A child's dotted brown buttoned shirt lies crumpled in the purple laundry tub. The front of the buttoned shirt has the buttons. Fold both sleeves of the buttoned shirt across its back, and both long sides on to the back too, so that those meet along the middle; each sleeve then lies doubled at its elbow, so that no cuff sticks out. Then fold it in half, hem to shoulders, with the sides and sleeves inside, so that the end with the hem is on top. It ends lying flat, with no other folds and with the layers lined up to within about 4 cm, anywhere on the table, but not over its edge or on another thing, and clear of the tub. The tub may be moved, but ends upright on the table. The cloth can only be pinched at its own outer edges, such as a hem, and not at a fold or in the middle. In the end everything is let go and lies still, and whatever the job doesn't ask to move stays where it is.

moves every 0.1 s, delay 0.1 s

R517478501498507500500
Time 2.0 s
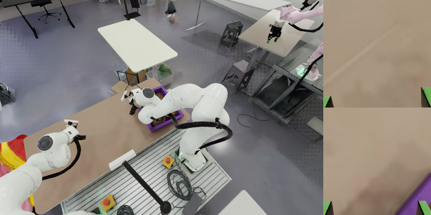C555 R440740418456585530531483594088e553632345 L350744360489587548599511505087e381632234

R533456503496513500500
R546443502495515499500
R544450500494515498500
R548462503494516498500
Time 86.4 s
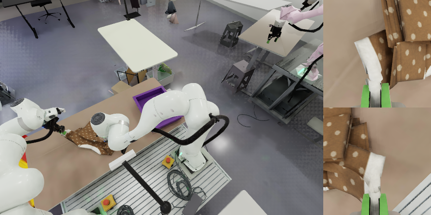C555 R417736345494600503596507472011e536633346 L326736364516599497597484485012e369638262

R509467543498485497490 L476468503499490493490
R509468545499485497490 L477469502500489493490
R508470545499485498490 L480470502500490493490
R507472545499486500490 L484472500500490492490
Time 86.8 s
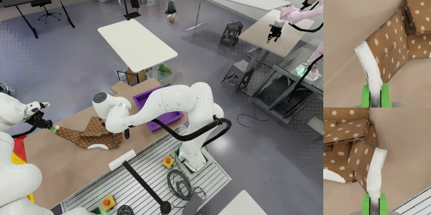C555 R421722364496600501600504494011e541632347 L316722364526596500596474500012e364639264

R506472548498487501490 L486474500501489493490
R505474549498487503490 L491475499502488493490
R504476549498487504490 L495476497502488493490
R503478549498487506490 L499478496503488493490
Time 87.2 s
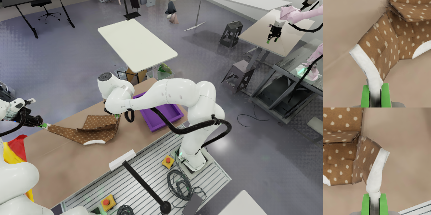C555 R424711385493600499599507514011e543632349 L311710363536593507592464517012e362640264

R502479550497487507490 L501480497504488494490
R501480551496488507490 L504481496504488494490
R500481552497488507490 L504481495504488494490
R498480552497487508490 L504481496504488494490
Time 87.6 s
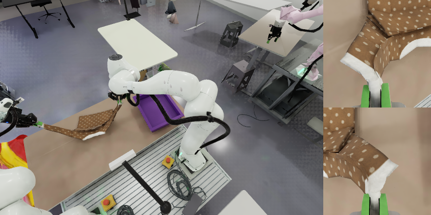C555 R425702407483598493593519532011e542632353 L312701361542589518583454531012e363638259

R499479551497487508490 L504482497504487494490
R501479551496488508490 L504482499504488494490
R501478550496489508490 L504481500504488493490
R502477547496492510490 L502479505505490493490
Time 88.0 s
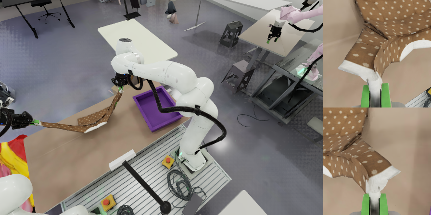C555 R426693429472595485582531547011e537633361 L314693360546584530572445543012e365635252

R503475545495494512490 L500477509506492493490
R506474541494495513490 L498475515507494492490
R507473540493497514490 L496473519507495491490
R507472536492500516490 L493472526508497491490
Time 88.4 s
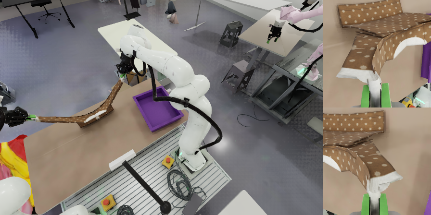C555 R428682448456587476571550550011e532636371 L314682364550575543559434546012e365635251

R509471533491502517490 L492471531509499491490
R510472528491503516490 L492472531509500491490
R509475524491504515490 L491474528508501492490
R506481518493503512490 L492479524507501494490
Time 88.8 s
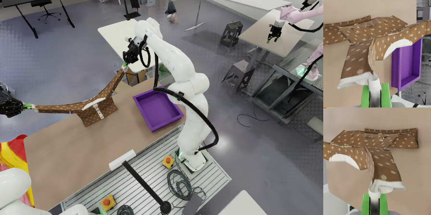C555 R432670462435570469558571539011e532639378 L312671376558562553549421537012e359639258

R506484515495503510490 L492482522505501495490
R503487511496502507490 L494487516504501496490
R502491508497501506490 L495490512503501497490
R501497504 L497495506
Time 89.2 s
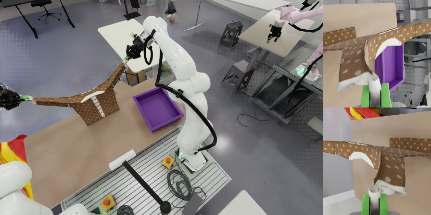C555 R435663468425557467549582531011e533640381 L310664384563554556544416531012e354643265

L499498503
hold
hold
hold
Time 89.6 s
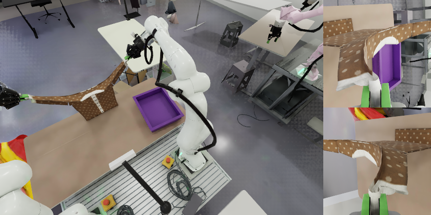C555 R435663468424556467547583530011e533640382 L309663385564553556543415531012e353644266

hold
hold
hold
hold
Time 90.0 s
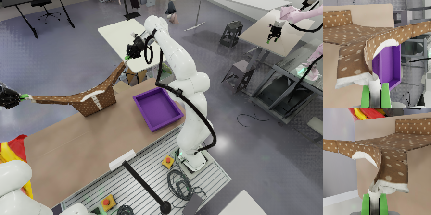C555 R435663468424556467547583530011e533640382 L309663385564553556543415531012e352644266

hold
hold
hold
hold
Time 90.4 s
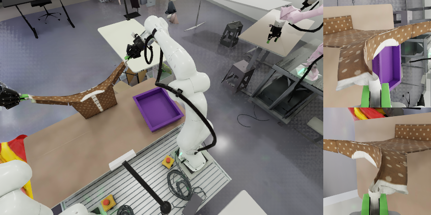C555 R435663468424556467547583531011e533640382 L309663385564553556543415530012e352644266

hold
hold
hold
hold
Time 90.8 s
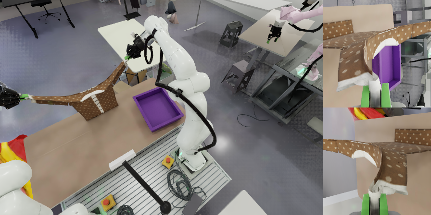C555 R435663468424556467547583531011e533640382 L309663385564553556543415530012e352644266

hold
hold
hold
hold
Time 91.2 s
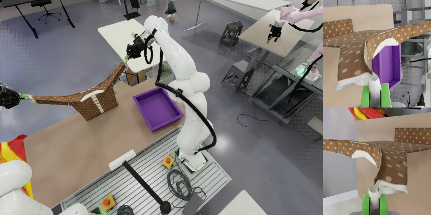C555 R435663468424556467547583531011e533640382 L309663385564553556543415530012e352644266

hold
hold
hold
hold
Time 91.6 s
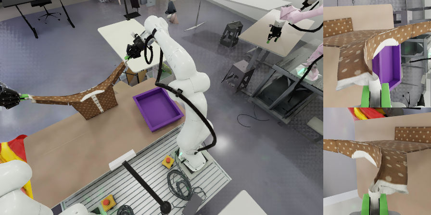C555 R435663468424556467547583530011e533640382 L309663385564553556543415530012e353644265

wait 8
R503503496 L503504495
R506507492499500500490 L506507489
R512513485499499501490 L511514481501499499490
R515517482499499502490 L514517476
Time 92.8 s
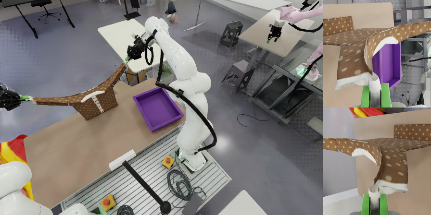C555 R437665466424556465547583530011e535639380 L310665382564552556543415530012e355642263

R519523475 L519525469
R522526471499499502490 L522528466
R527532463499499501490 L527533459
R530536461499499500490 L529538455500501500490
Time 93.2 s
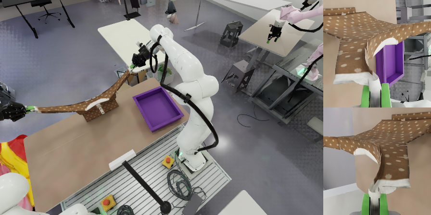C555 R445674456424553463545584529011e541635370 L318675369564551557542414530012e364636251

R531540458500498499490 L531541453498501501490
R530539457501498498490 L530541455497501502490
R529542458502498495490 L531541457496502504490
R527542457503497494490 L531543458495503504490
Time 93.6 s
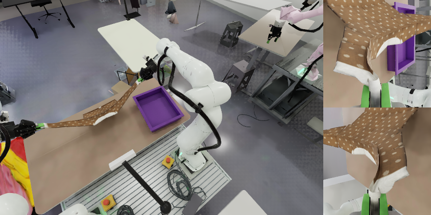C555 R458691438427555460547583530011e551632357 L330692350564554554544416532012e374632235

R524543457503497493490 L531545462494503505490
R523546458503498492490 L532546464494502506490
R520548458505498491490 L534547467493502507490
R516548458505498491490 L535548468493502507490
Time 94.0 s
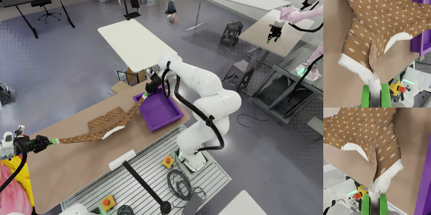C555 R468710420436565459554576535011e559632344 L343711335562564546552423537012e383632224

R512543462505499493490 L531543475494501507490
R510539467505500494490 L527539479495501506490
R507531473504500495490 L523531484496501505490
R505528477503500495490 L520527487497500504490
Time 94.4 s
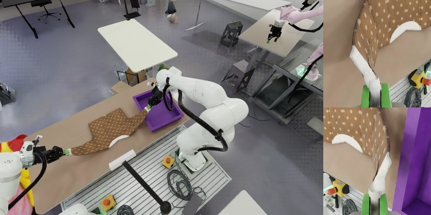C555 R473727405444573462561568540011e565634334 L356728325557573539559431542012e391634215

R502520484503500496490 L516519492498500504490
R501516487503500497490 L513515494
R501507493 L507507498
R501503498 L503503499
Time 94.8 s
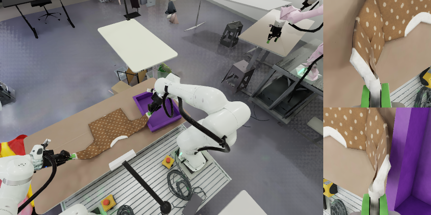C555 R474735399448577464564564543011e566635330 L361736322554576537562435543012e394636212

hold
hold
hold
hold
hold
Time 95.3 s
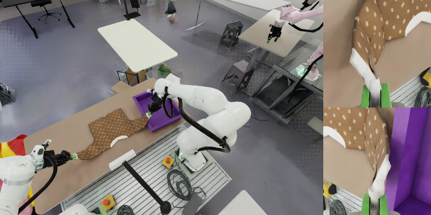C555 R474735399448577464564563543011e567636329 L361736322554576537562435543012e394636212

hold
hold
R498488504499501502490 L496487504501499499490
R495475509499502504490 L493475507502498498490
R492455517498503506490 L488454513504497497490
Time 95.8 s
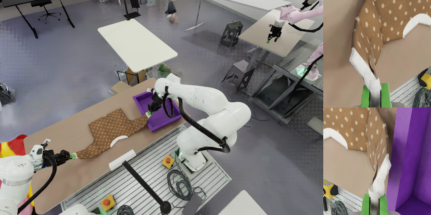C555 R473732400446576465564565542011e567636329 L361733323554575538561434543012e394636211

R490445521497504507490 L484445516505496496490
R487427528496505509490 L478427522507495494490
R485417532496505511490 L476417525508494492490
R480411538496505511490 L471412532509494492490
